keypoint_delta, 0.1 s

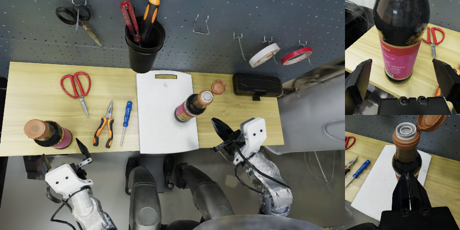R 247 499 98, -42 48 77, 88 1 47, 0. L -145 609 29, -47 33 82, 86 -1 50, 82. Camera 716, 25 95 21, 97 -25 0

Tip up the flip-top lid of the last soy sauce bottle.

R500500500 L486502535487505499487505482
